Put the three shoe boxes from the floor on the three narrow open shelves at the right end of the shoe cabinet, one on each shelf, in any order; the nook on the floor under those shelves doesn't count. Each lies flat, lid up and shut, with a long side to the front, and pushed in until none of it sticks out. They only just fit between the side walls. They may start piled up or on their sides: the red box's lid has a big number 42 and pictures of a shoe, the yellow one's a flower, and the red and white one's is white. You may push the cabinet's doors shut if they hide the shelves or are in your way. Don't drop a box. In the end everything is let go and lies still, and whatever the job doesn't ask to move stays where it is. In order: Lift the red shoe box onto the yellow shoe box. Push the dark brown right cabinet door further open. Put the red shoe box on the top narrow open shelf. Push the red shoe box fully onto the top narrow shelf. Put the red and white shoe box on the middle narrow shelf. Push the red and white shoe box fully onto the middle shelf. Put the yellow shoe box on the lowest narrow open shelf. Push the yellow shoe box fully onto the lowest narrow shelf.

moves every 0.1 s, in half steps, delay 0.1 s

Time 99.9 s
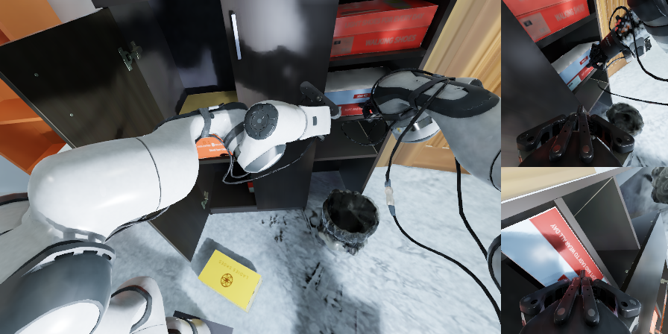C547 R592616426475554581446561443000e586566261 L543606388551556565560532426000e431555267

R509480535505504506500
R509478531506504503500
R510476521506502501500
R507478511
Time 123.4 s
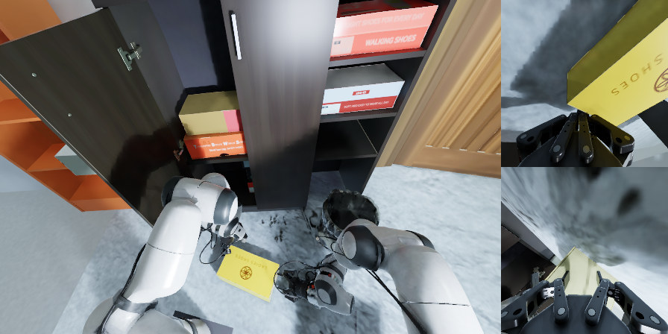C547 R501793321421549537494554416062e573645300 L428786351469588463542478412000e449620331

R497498494 L510500497
R497498494 L508500497
R500496496 L504500500
R502496498
R502496500
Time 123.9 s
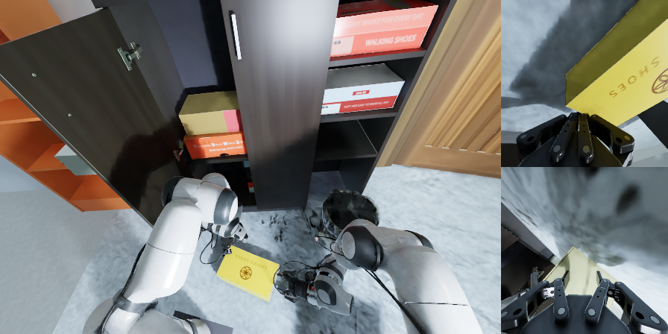C547 R500794320421549537495554416062e572645300 L429786350469588463542478412000e449620331

R502494500
R502494502
R502492504
R502492504
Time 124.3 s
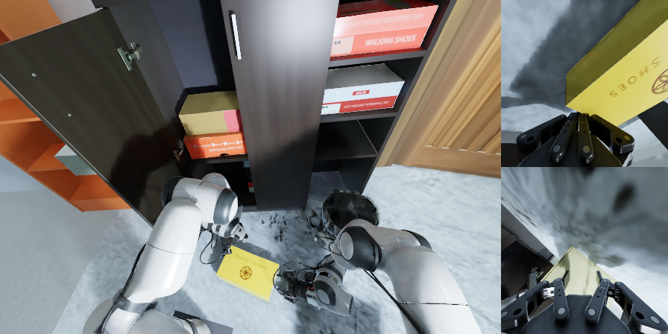C547 R500794319422550537495554416062e571644300 L429786350469588463542478412000e449620331

R502494504
R502496502
hold
hold
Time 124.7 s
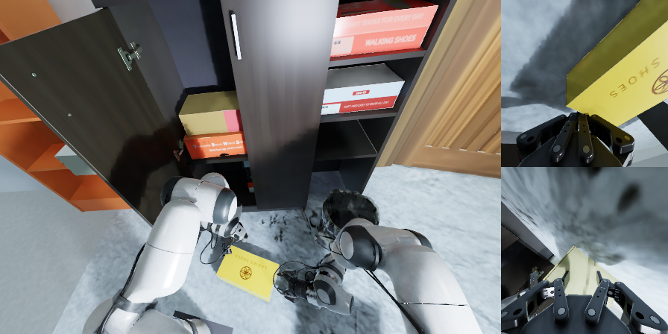C547 R500793320422550537495554416062e571643300 L429786351470588463542478412000e449620331

hold
hold
R505500488 L502498498495496492500
R510500475 L500498498491492485500
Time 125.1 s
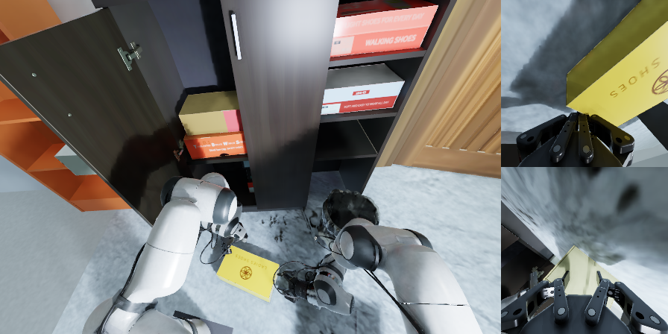C547 R500793320422550537495554416062e571643300 L429786351470588463542477412000e448620331

R500498454 L500496498484486473500
R490496439498500500500 L498496498479482466500
R478496436 L500494496479482464500
R468494441 L500494496481482464500
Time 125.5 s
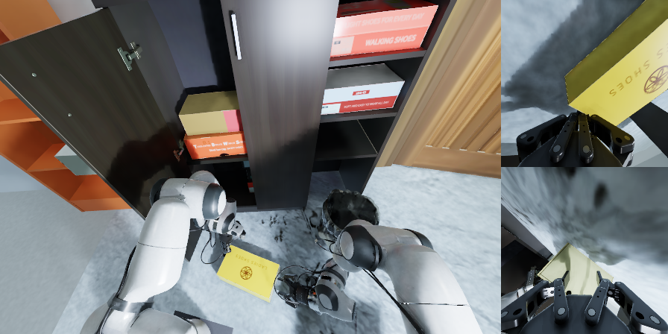C547 R501793313422550536495553415062e571643300 L430786350483588455545467417000e438620333

R463496465 L511498491486490475500
R461498488 L523502486491496487500
R459496508e476502498 L536504477493500493500
R457494516502500504500e474502498 L545506470493502495500
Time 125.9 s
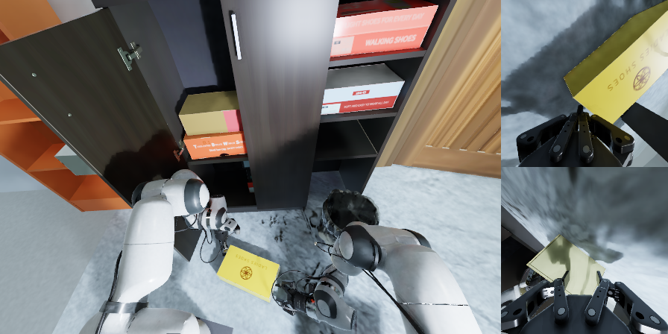C547 R497792307422551536494552415062e570643300 L431785350498587450547456423000e426620335

R454490524505498506500 L547506464491502495500
R444482529507498507500 L556506455489500493500
R443480531507498509500 L560506452487500493500
R437472534509496511500 L566502448487500491500
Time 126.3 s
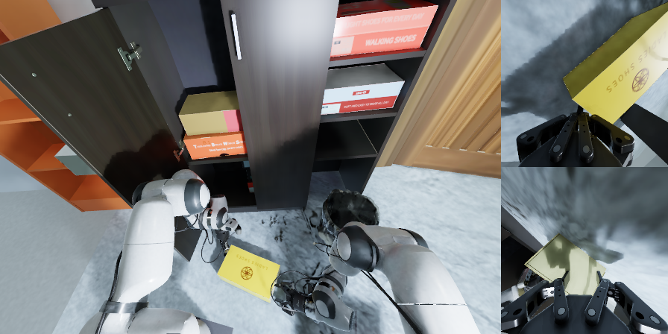C547 R496792307422551537494552415062e569643300 L432785350499587450546456423000e427620335

R433468536509496511500 L569498445487500491500
R429464539509496513500 L573496443485498491500
R427452541509496513500 L573486443485498491500
R427440541511496513500 L571474443485500491500
R427440541511496513500 L571474441485500491500
R427442541511496513500e474476500 L571476439485500491500
R427446541511496513500e474480500 L569478438485500491500
R425452539509498513500 L568480436485500491500
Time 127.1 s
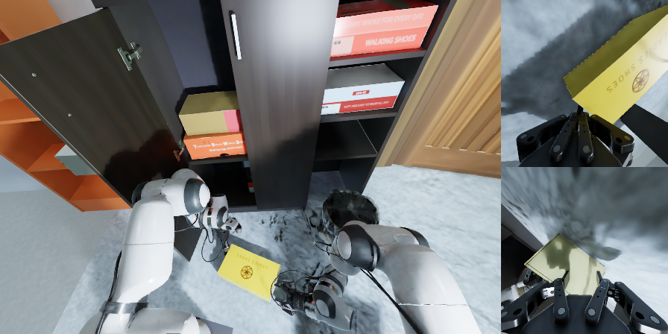C547 R496790308422551536495553415062e569642301 L433784351499587450546456423000e427619335

R425454539509498513500 L566482434485500491500
R427456539509498515500 L566482434485500491500
R427456541509498515500 L566482434485500491500
R428456543509498515500 L566482434485500491500
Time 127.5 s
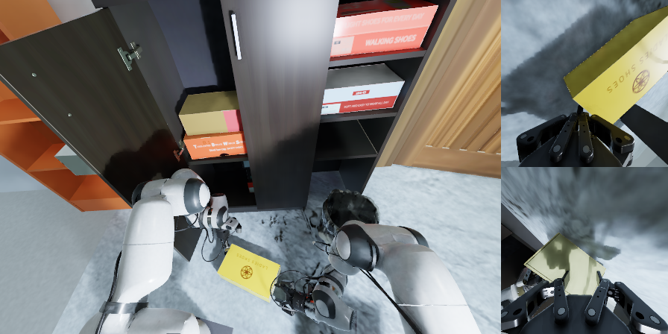C547 R496790307422551536495552415062e568641301 L433784351499587450546456423000e427619335

R428456543509498515500 L566482434485500491500
R428456543509498515500 L566482434485500491500
R436452546509496515500 L572478433485498491500
R442448549509496515500 L576474435485494491500
R463444560509496515500 L595468435487488489500
R482438568509494515500 L608464434489482489500
R501440576508492517500 L620464433491476489500
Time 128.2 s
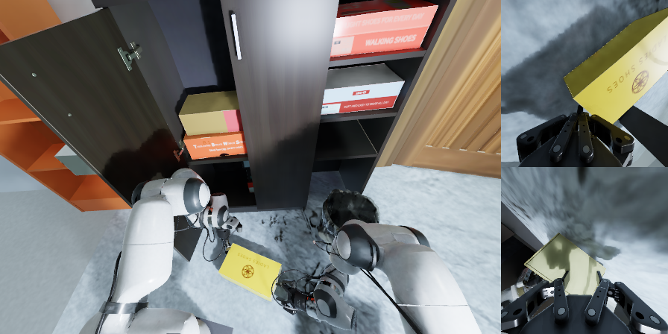C547 R499790309423552537495553415062e569640301 L435783352501587451548456424000e427618334

R509442581506492518500 L628468432493472489500
R514444585506492520500 L632474432495468488500
R514450583506492520500 L634478432497468488500
R484454568506492520500 L614480431495476488500
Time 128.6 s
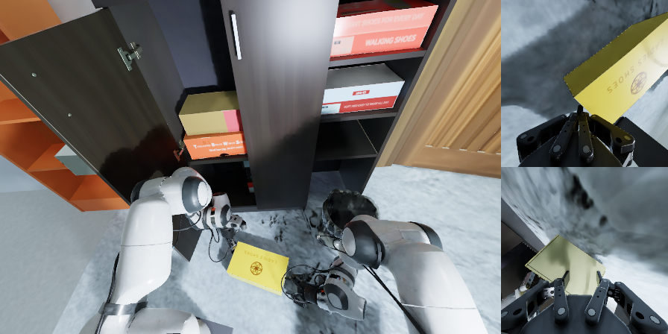C547 R512788315423553536497553415062e572636301 L444781352509588453556457429000e427616334

R480460566506490520500 L615478435495476488500
R480466564504488518500 L619476441495474490500
R480476562504488518500 L624480447497472490500
R477482560504488518500 L626484448497474490500
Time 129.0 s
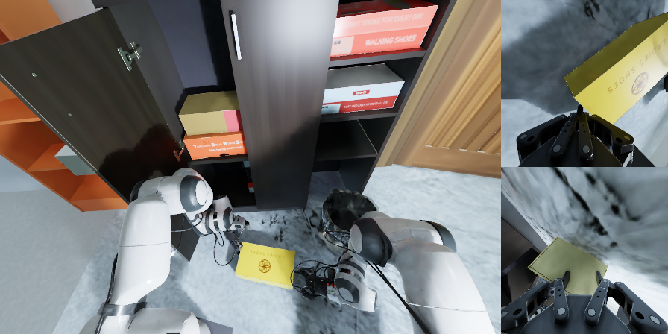C547 R523787322423552536497553415062e577633301 L452782350517589457564457436000e427616334

R464498547504488518500 L610498448497482490500
R449512535502488518500 L596510449495486490500
R460520522501490514500 L556516457495492494500
R479528510499492512500 L523520468496494496500
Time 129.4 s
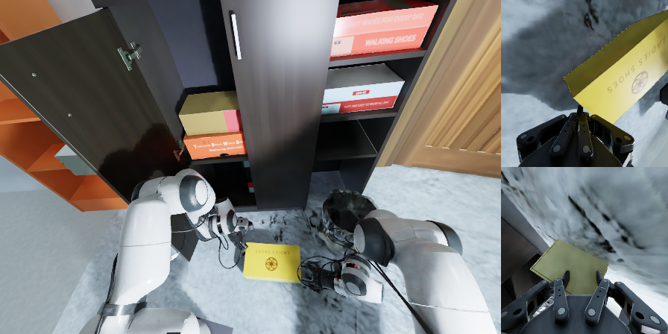C547 R531788328423553537497554416062e579634301 L458783349521589460568458441000e428616334

R490528503499494510500 L506518475498496498500
R518526496499500508500 L486516479
R545524492498504504500 L466514483502498500500
R542522478496520504500 L465514469
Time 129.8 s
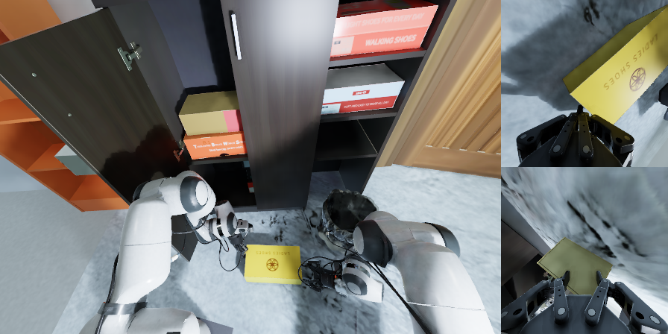C547 R532789329422551537496554416062e580636300 L458785347522589460569457442000e427617334

R527520465498532504500 L467514451506498499500
R506516455498544504500 L474514434508500497500
R489514447500548504500 L481512425508500497500
R481512449500546504500e563534486 L485508425506500495500
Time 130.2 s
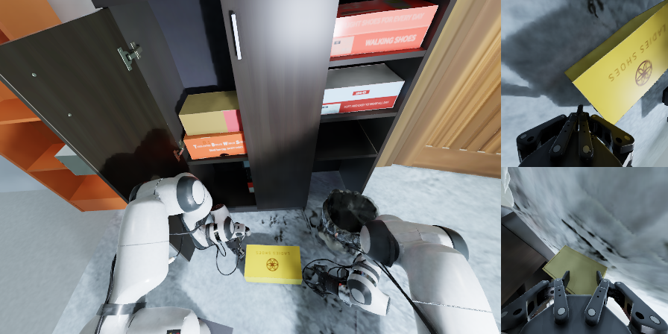C547 R537791326429552548482553417062e584638300 L455787342522590462570458443000e424618334

R484510457502540502500 L488506435506500495500
R489508469502536502500 L487504445506500497500
R495506484502524502500 L488504461
R493506489502520502500 L491502465
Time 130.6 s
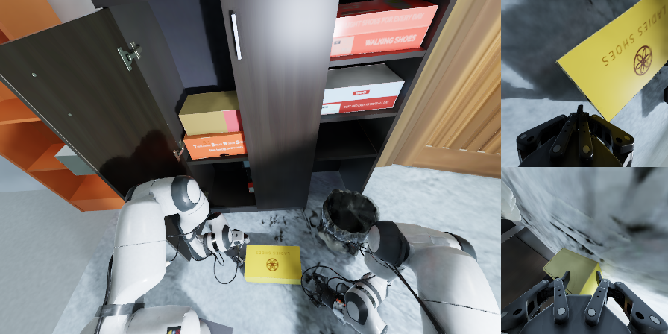C547 R536792319440552561466553422062e590641299 L454788334524590464571459443000e421618334

R491506493502518502500 L491502469
R489506491502518502500 L491504469504502498500
R487506487502518502500 L491504467e480506500
R487508485502518502500 L489504465
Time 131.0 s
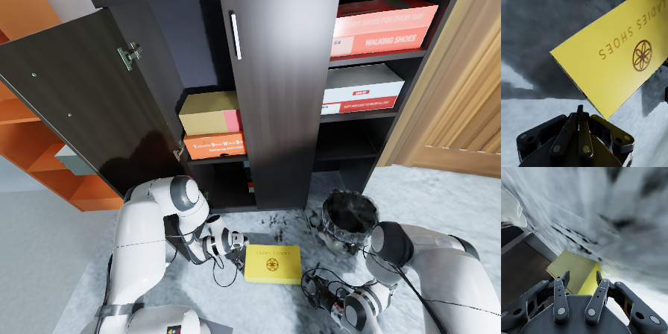C547 R536791318446552566459553426062e592642298 L454788331524591465571459442000e420618334

R487508485500518504500 L489506463
R489508489500514504500 L489504469
R491506495502510502500e513522493 L490504477
R492506499502508502500e510518495 L492502483
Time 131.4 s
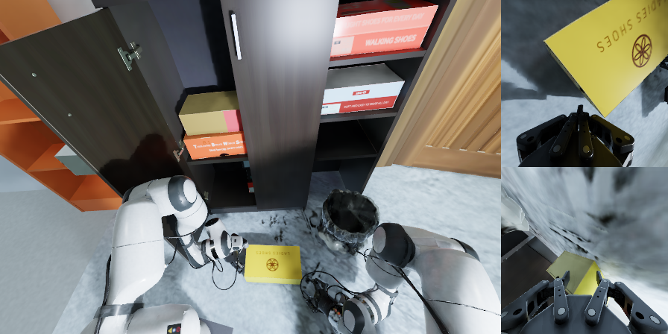C547 R535792315450552570454553428062e593644298 L453788329525591466571459443000e418619334

R490506499 L493502485
R488506497 L491502485
R486506497 L491502485
R488506499 L491502485
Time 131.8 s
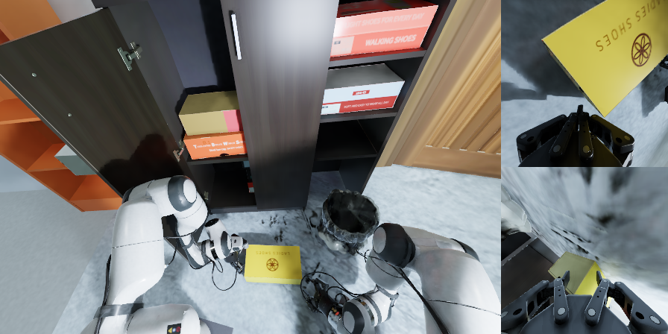C547 R535791316452551571453553430062e593644298 L453788328525591466571459443000e418619334

R492506501 L493502489
R498506502 L495502494
R505506506
R505506506
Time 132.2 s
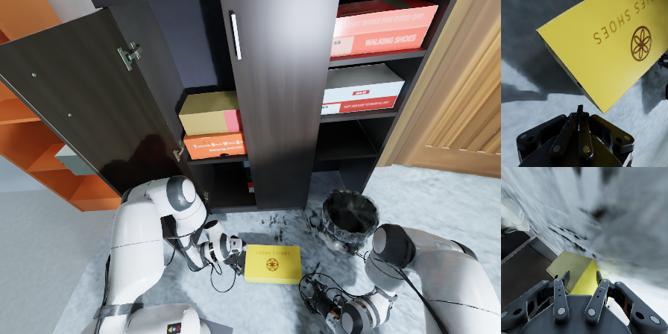C547 R534792315452551571452553430062e593646297 L452788326525591466570459441000e417619334

R503504506
hold
R496500500
R496500498
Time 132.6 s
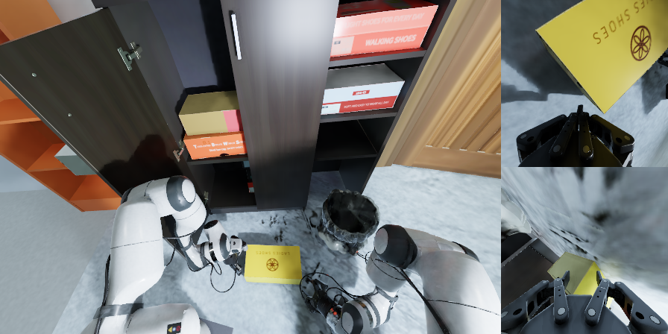C547 R535792316453550572451553431062e594646297 L452788326525591466570459441000e417619334

R498500496
R498500496
R498500496
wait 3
R493500509 L502500504
R490500521 L505502506
R480500540 L515502507502500500500
R473500553500496500500 L523502506
